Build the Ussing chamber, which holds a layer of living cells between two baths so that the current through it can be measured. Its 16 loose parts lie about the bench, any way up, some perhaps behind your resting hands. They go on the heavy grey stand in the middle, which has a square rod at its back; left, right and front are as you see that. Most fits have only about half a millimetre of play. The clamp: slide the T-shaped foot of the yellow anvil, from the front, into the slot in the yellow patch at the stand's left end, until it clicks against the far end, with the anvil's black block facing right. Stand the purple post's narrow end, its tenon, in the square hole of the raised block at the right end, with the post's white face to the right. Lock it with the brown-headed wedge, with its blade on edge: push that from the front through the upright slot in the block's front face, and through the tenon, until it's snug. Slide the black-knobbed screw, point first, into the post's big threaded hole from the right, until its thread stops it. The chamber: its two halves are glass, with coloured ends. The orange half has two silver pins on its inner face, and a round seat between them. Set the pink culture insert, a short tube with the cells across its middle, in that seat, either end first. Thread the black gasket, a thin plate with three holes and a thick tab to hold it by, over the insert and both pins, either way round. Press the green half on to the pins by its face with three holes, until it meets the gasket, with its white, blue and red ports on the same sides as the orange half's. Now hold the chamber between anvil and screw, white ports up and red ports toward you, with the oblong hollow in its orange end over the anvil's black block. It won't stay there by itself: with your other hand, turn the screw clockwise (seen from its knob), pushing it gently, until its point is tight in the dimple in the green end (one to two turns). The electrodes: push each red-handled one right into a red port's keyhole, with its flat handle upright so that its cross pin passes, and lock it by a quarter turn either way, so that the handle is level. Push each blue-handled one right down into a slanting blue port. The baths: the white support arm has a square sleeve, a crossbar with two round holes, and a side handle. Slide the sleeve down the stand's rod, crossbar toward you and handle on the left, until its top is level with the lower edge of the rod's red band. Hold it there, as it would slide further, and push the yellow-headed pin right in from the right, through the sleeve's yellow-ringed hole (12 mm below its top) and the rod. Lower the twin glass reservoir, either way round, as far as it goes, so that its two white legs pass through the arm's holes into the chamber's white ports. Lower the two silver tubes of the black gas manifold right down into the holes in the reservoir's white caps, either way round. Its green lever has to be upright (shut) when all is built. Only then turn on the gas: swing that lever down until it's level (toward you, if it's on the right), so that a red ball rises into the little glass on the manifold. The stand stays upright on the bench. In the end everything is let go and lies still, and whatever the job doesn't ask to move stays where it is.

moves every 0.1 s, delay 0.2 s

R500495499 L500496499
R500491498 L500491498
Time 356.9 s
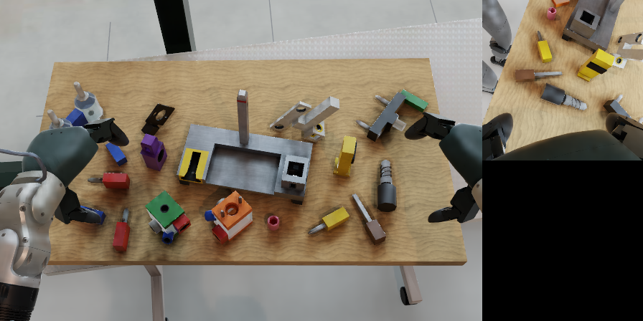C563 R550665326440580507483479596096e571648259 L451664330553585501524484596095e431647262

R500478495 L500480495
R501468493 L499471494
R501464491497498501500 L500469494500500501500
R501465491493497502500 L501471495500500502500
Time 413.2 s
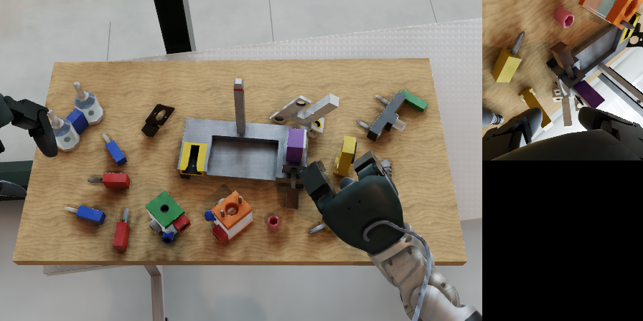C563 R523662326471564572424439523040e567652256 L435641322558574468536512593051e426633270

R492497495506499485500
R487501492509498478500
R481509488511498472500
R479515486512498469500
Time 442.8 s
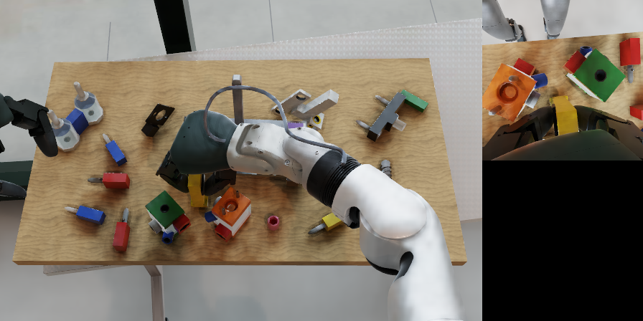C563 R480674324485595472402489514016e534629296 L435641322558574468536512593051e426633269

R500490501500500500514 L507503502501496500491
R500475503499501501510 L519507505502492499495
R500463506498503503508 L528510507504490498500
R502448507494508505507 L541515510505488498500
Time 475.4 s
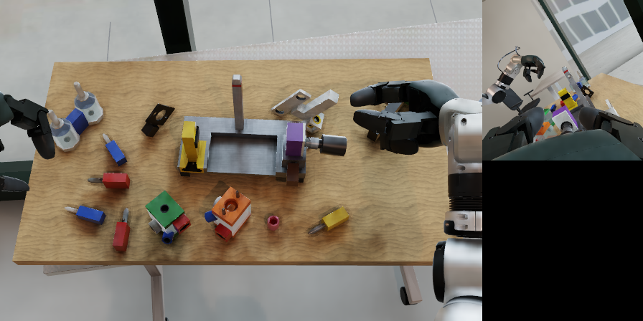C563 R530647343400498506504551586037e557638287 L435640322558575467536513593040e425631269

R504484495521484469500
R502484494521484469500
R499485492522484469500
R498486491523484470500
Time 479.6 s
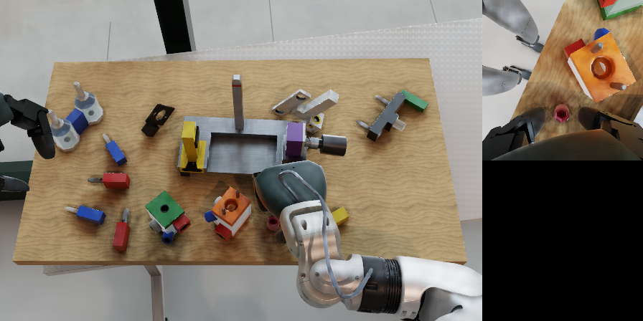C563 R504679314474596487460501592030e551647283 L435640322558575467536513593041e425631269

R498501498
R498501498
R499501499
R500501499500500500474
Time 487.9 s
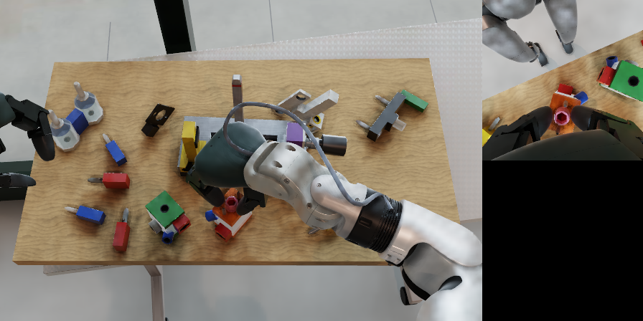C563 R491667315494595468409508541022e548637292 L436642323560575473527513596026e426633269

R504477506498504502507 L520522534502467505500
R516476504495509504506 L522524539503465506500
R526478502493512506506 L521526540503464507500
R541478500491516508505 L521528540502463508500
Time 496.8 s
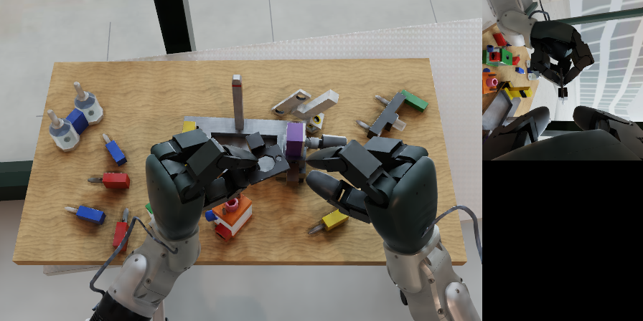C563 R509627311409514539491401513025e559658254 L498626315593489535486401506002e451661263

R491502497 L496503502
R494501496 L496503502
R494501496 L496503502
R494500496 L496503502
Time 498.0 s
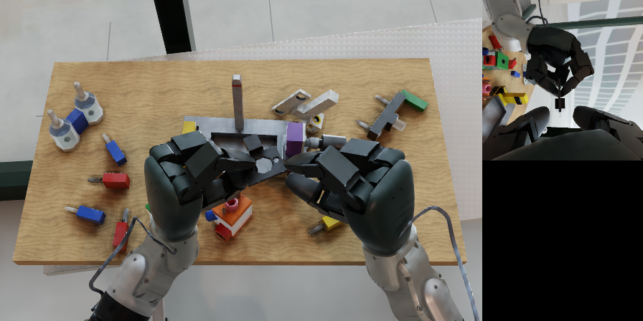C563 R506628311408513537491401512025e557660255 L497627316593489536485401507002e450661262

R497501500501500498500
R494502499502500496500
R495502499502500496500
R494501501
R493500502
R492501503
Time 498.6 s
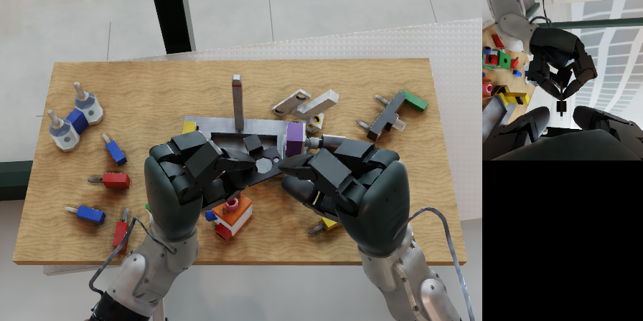C563 R504628310409516538487401510025e557660255 L497627316593489536485401507002e450661262

R495502504
R496502503
R498502502499500500488
R499501501499500500488
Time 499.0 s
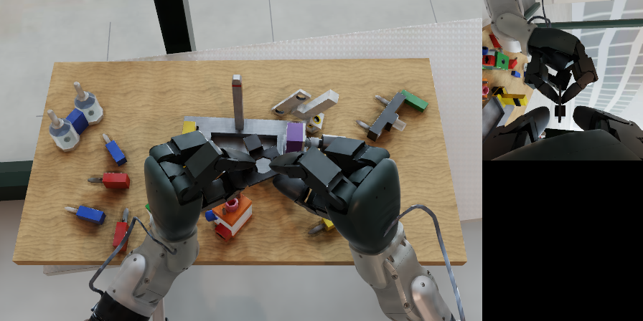C563 R502628311409516538487401510024e556660257 L497627316593489536485401507002e450661262

R500501501500500500492
hold
hold
hold
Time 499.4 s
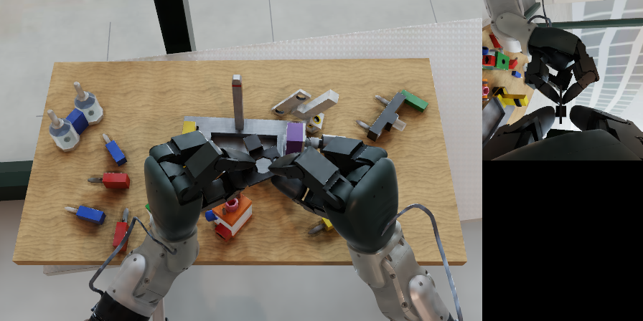C563 R502629311409516538487401511015e555660257 L497627316593489536485401507002e450661262

hold
R500499500500500500487
R500499500500500500487
R500500500500500500494
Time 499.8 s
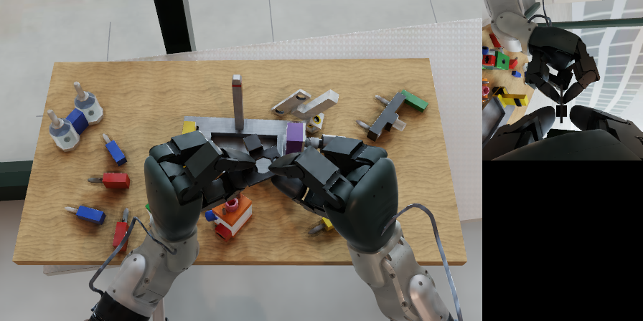C563 R502629311409516538487401511009e555660257 L497627316593489536485401507002e450661262

hold
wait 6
L500500500500500500524
L500500500500500500524
L496501499500500500518
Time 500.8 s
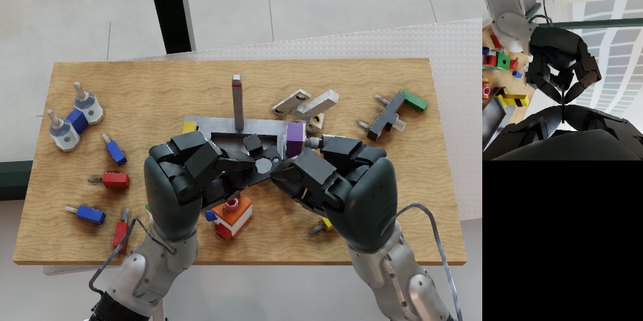C563 R502629311409516538487401510001e555660257 L497626316593488536485401507007e450661262

L493501497500500500512
L491500496500500500509
L493498497500501499507
L494497496501501499506
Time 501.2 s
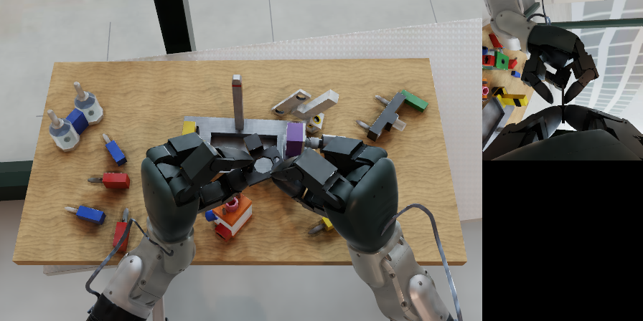C563 R502629311409516538487401510001e555660257 L495628315592490537486401508016e449661261

L493498496501501499505
L492498495501501499505
L493497496501501498505
L495497497501500498505
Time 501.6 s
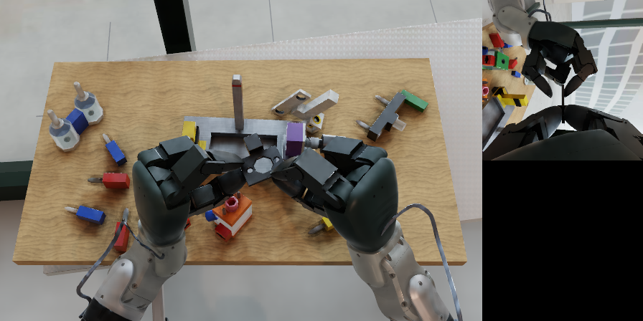C563 R502629311409516538487401510001e555660257 L493628315593491537487401508017e448661260

L497497498502500499505
L498497498502500499505
L499497498501501499505
L499498499501501499505
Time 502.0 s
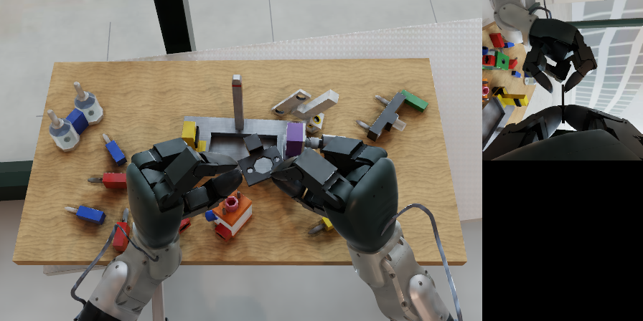C563 R502629311409516538487401511001e555660257 L492628314593490537486401508017e447660259

L499498499501501499505
L500498499501500499505
L500499500500500500505
L500499500500500500505
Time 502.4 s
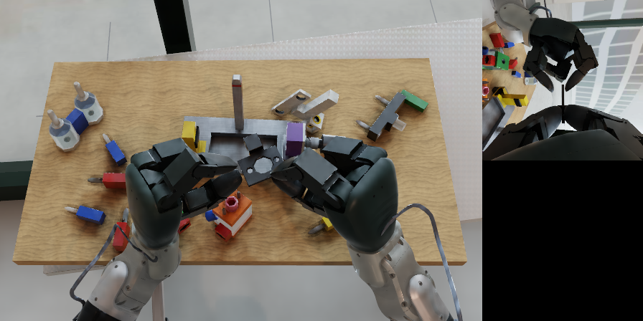C563 R502629311409516538487401511001e555660257 L492627314593489536485401508017e447660259

hold
hold
hold
R504503501499499499500 L497500499497501501520
R508505502498497498500 L494500499494503503520
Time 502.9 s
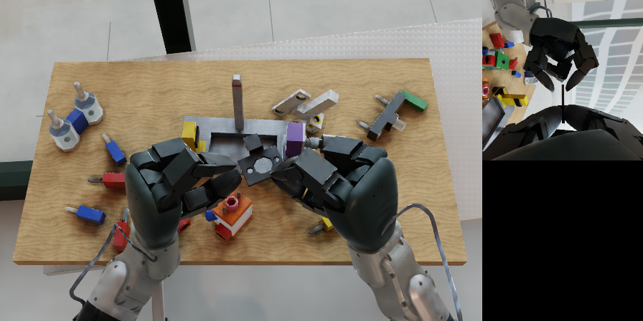C563 R502629311409516538487401510001e557660257 L492627314593489536486401508019e446660259

R513504506493492495500 L490500501485507506516
R517500508488488494500 L489499503477511509511
R513489510483483490500 L490498506471513510509
R508480510480480488500 L493497508470513510507
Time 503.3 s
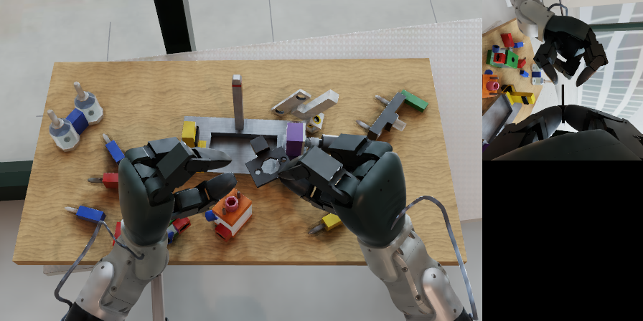C563 R505631313408526530478404515001e560656260 L489627314596502529495403523030e442658259

R501478508478478488500 L495496511469513510506
R496482506476478487500 L496496512469513511505
R492494503478481489500 L498497512469513511505
R490505502480484491500 L499498513469513511505
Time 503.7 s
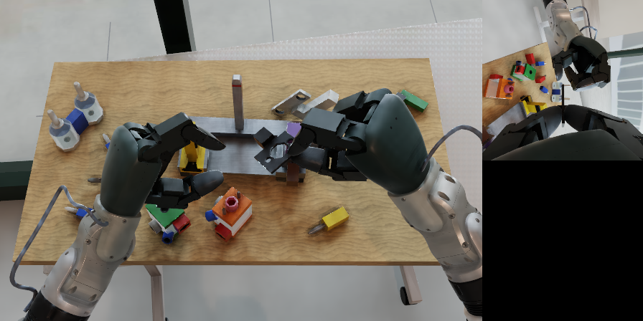C563 R506624314411546498455415526001e566646271 L488627318597523508515419556032e435651264

R493510501486490495500 L500499513468513511505
R496508500492494498500 L499501515467512511505
R499504499496498500500 L502504512467512512505
L503505511467512512505
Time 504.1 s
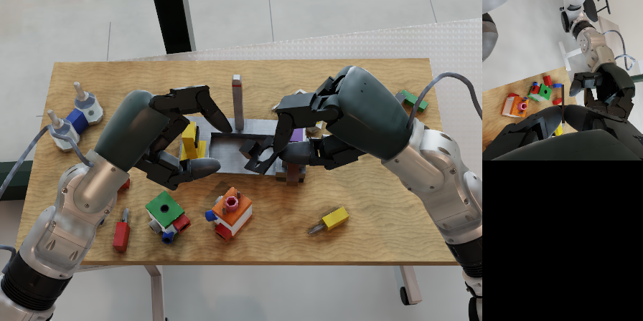C563 R503627314418553477443425533001e565642277 L490626322591535480537446576032e434643273

R501497501 L505506507470510511505
R501496501 L507507504474508510505
R501496501 L507506500484504506505
R501497501 L506504500493500502505
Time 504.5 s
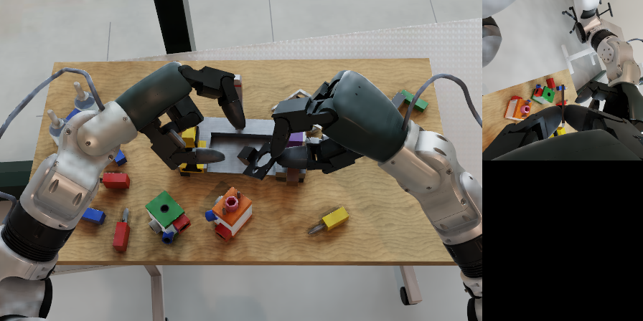C563 R503628313418552476442426534001e565642277 L494629324580535452556484581033e436635282

R501497501 L502502501498498500505
R501498501 L501498501500499499505
R501498501 L499498503
L498498503
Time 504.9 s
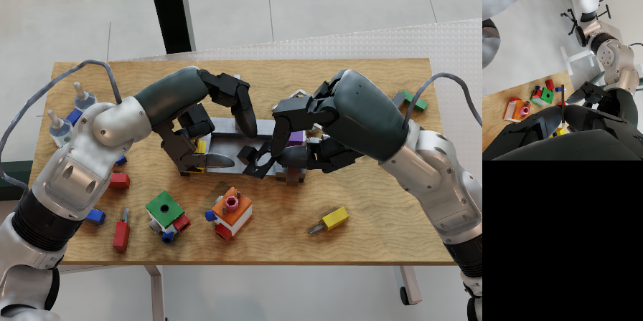C563 R503627313418551475443425534001e565642277 L496630323579534450557488582033e437634284

L498498503
L498497503
L498498503
L498498503
L498498502
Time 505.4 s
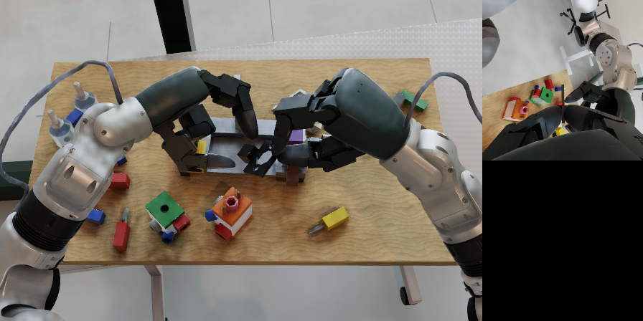C563 R503627314418551476443425534001e565642277 L496630323580534450556488582033e437634284

hold
hold
hold
hold
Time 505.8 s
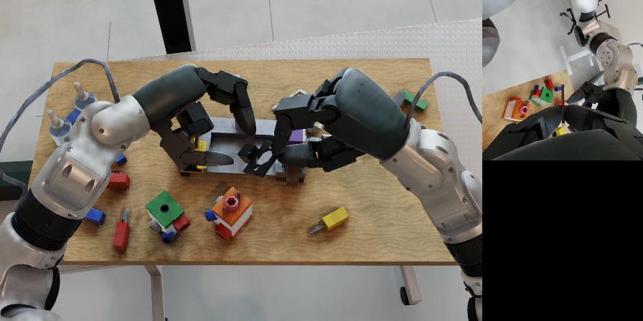C563 R503627314418551476443425534001e565642277 L495630323580533451556488582033e437634284

L502501498
L504502496499501501500
L504502495
L506504495
L507504494
L506504495
L505503496
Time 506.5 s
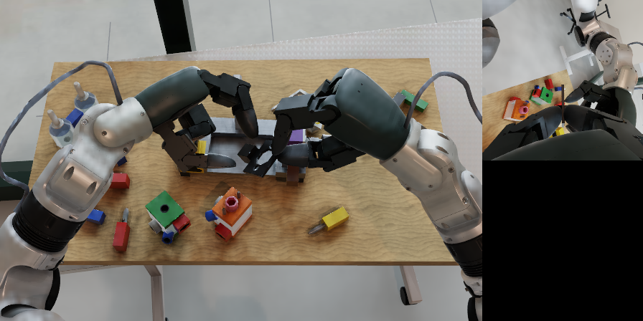C563 R503627314418551476443425534001e565642277 L497630322580534451556488582033e437634284

L504503497
L503503497499501500488
L503502497499501500488
L502502498499501500493
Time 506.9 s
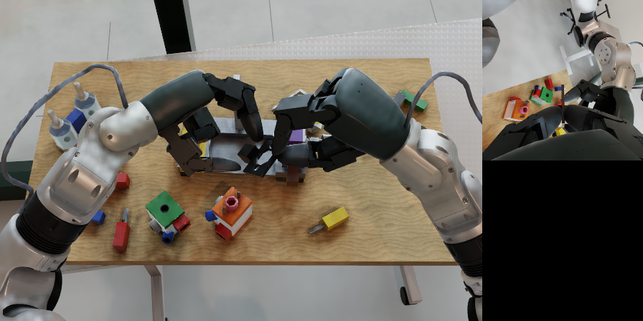C563 R503627314418551476443425534001e565642277 L497630322580534451556488582031e438635284

L502502498
L502502498
L501502498
L501501499
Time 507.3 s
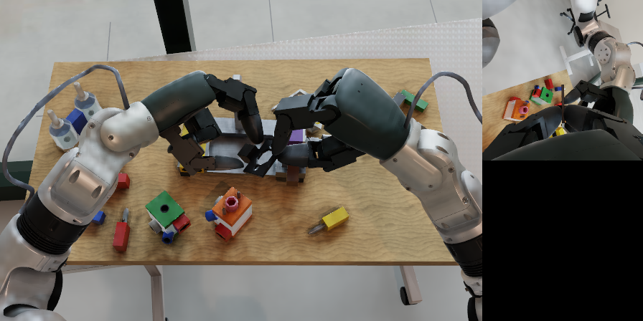C563 R503627314418551476443425534001e565642277 L498630322580534450556488582027e438635284

L501501500500500500475
L500501500500500500475
L500500500500500500486
L500500500500500500489
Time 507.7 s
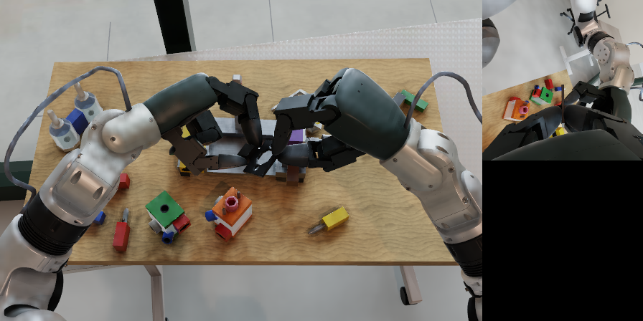C563 R503627314418551476443425534001e565642277 L498631321579534450557489582015e438635284

L500500500500500500489
L500500500500500500489
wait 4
R500500500500500500524
R500500500500500500524
R504498501500500500518
R508495502500500500513
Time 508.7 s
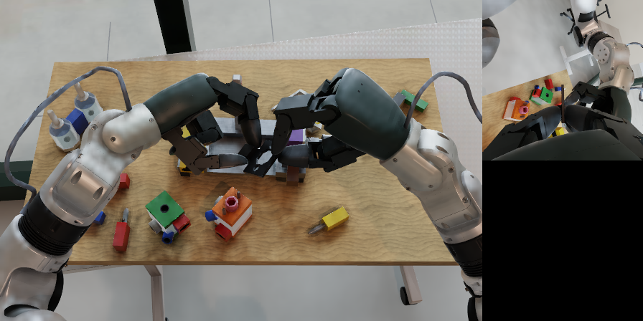C563 R503627314418551476443425534009e566641277 L498631321579534449557489582015e438635284

R515492504498501498509
R520489504497502497507
R529495504491506493506
R534502503485510490506
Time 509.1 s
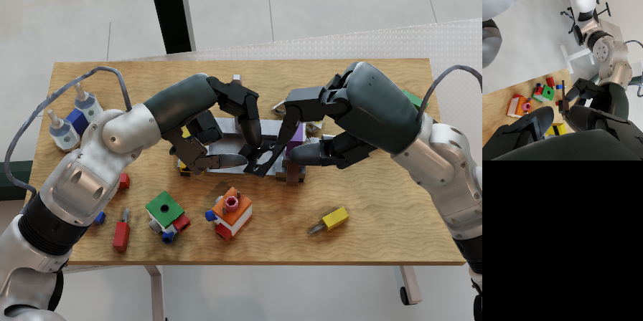C563 R508625315419553476442427536016e568639276 L498631321579534449557489582015e438635284

R542511502479514487505 L498502501502500504490
R546515501477515486505 L497505501504500508490
R550519501476517485505 L492515503509500516490
R551521501476517485505 L487523506512500522490
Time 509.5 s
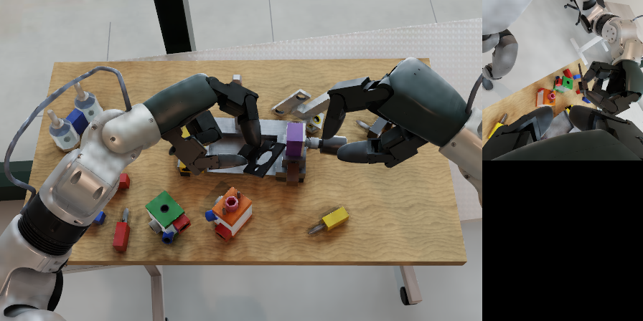C563 R525629316425562476439452563017e575632269 L497632321577539450557490581015e437634284

R550522502476517485505 L482535508515501528490
R548522502477517485505 L480543509517501531490
R543521501479516486505 L480545509516501530490
R539522500480515486505 L482543509515501527490
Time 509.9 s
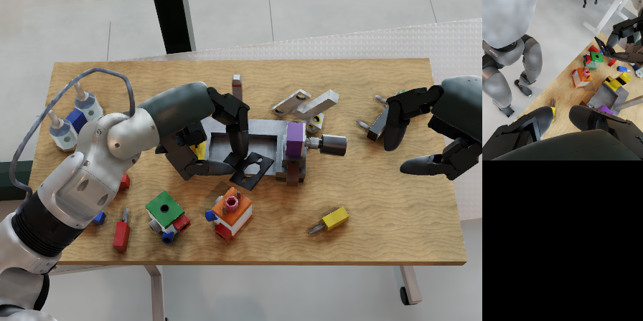C563 R540635316432568472446479582017e579626264 L492642323562565457560496580015e435632283

R531519501482513487500 L487537506512501521490
R527517501484512487500 L491532505509500516490
R518512501488510490500 L495523503506500509490
R513509500491508492500 L497516502503500504490
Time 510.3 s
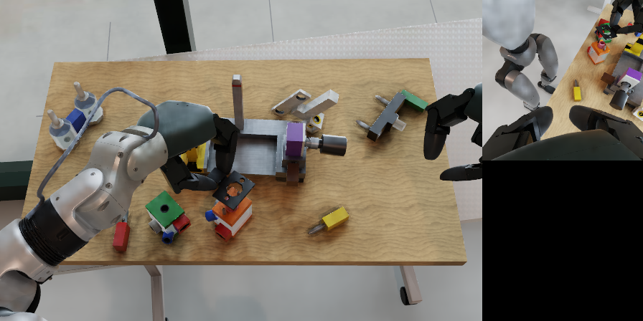C563 R550640316437570466459507591018e580622264 L487657325540585467562501579015e434632282

R508506500495505494500 L498508502
R507504500497503496500 L498503503
R506503500499502497500 L499500503
R505502501500502497500 L499500502
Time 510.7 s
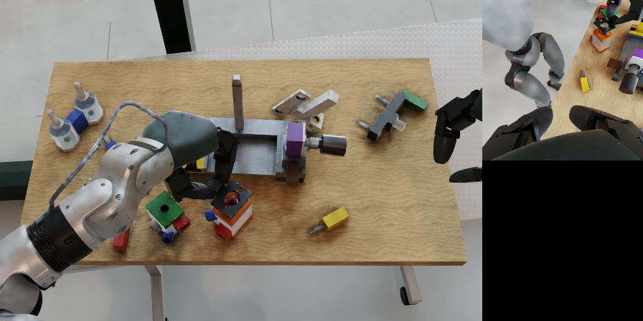C563 R552641315438570465463514592018e579621264 L487660325539586468562501578015e434633282

R505502501500501497500 L499500502
R505502501500501497500 L498500503
R504502500 L498500502
R502501500
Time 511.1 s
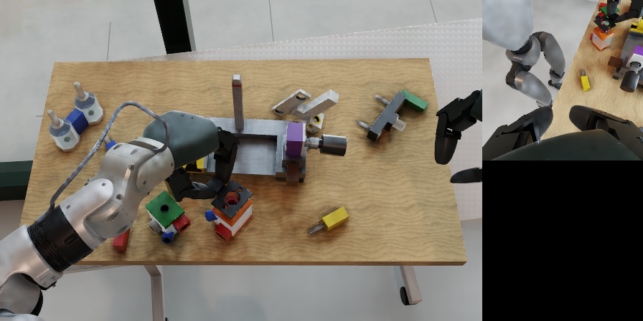C563 R553642316439571465464514592018e579621264 L487660325539587469562501579015e434633282

hold
hold
hold
L500501500500500501490
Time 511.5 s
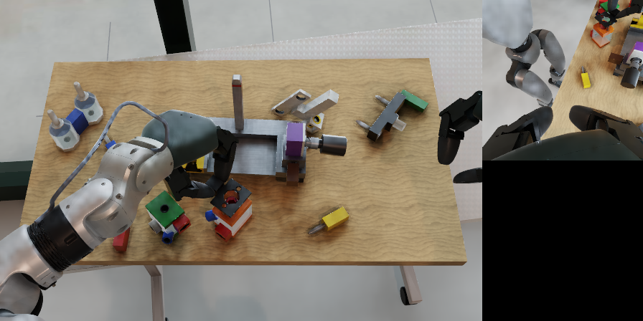C563 R553642316439572465465515592018e579621264 L487660326538587469562501579015e434633282

L500502500
L500503499
L500503499
L500503500
L501503499
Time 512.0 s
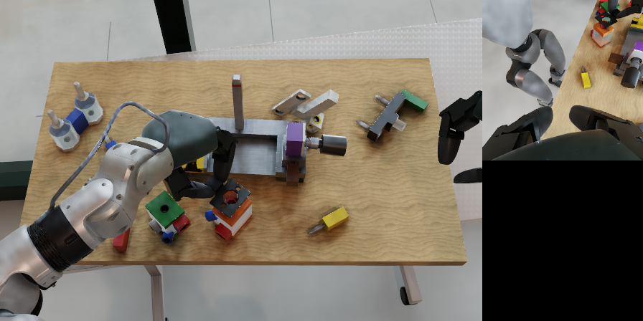C563 R553642316439572465465515592018e579621264 L486660326538587469561501579015e434634282

L500504500
L501504499
L501506499
L500507499
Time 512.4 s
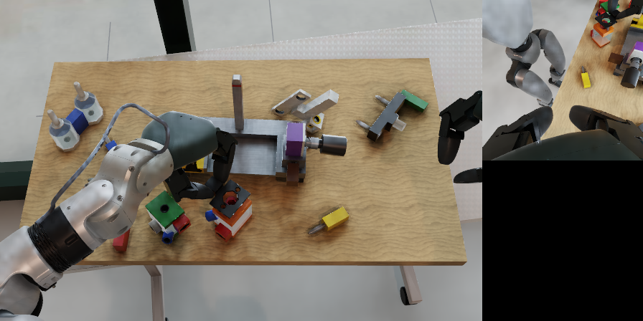C563 R553642316439572465465515592018e579621264 L486661326538587470562501579015e434634281

L500506500
L500503500
L501502500
hold
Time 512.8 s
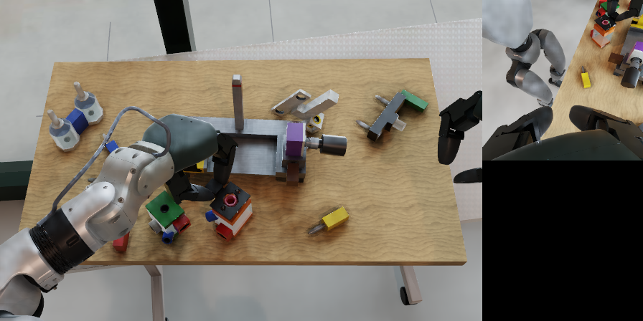C563 R553642316439572465465515592018e579621264 L486662326538587469562501579015e434634281

hold
L500504500499500499490
L500506500499499497490
L500507500499499497490
L501505500
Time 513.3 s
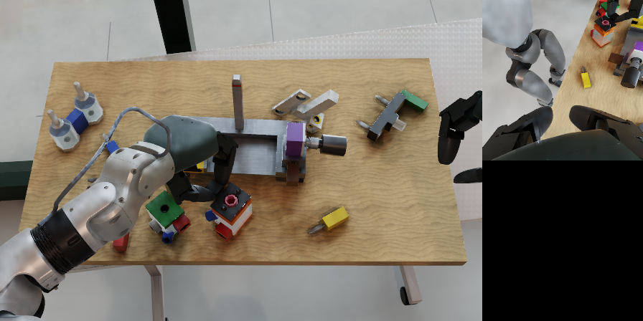C563 R553642316439572465465515592018e579621264 L486664326538587469561501579015e435635281

L501502500
hold
hold
hold
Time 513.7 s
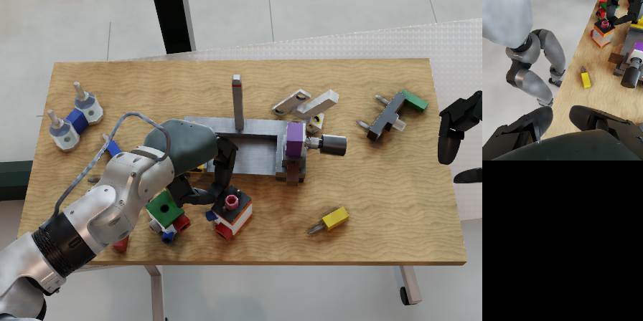C563 R553642316439572465465515592018e579621264 L486665326540586469561500579015e435636281

L499501500499500500521
L499501500499500500521
L499495501499500500516
L499488500500500500511
L496479501503501502534
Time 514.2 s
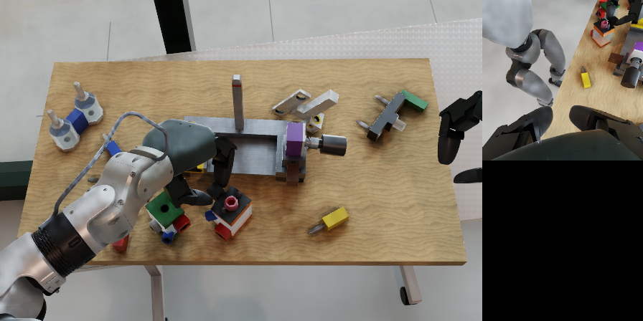C563 R553642316439572465465515592018e579621264 L486665326540586468561501579022e434635281

L495473501506503504532
L486477496512506511525
L478484490517507517516
L471494486522508521511
